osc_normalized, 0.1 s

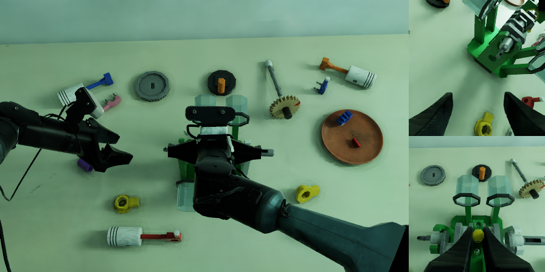R 340 -6 185, 69 -3 -72, -5 -100 0, 13. L 346 192 138, 12 -68 -72, -80 -50 33, 65. Camera 18 12 855, 44 0 -90, -2 -100 -1

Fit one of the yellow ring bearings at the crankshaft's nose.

[0.001, 0.000, -0.010, 0.002, -0.004, 0.000, 1.00, 0.000, 0.000, 0.000, 0.000, 0.000, 0.000, -0.31]
